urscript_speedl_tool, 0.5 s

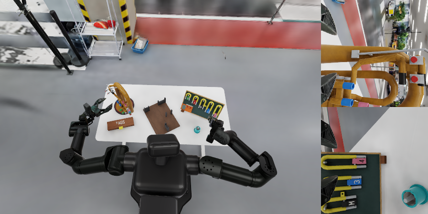R 429 1208 533, 30 73 62, -90 0 43, 55. L -424 1179 684, 62 17 77, 78 1 -63, 74. Camera 1415, -1 88 47, 100 1 0

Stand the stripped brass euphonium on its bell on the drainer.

halt
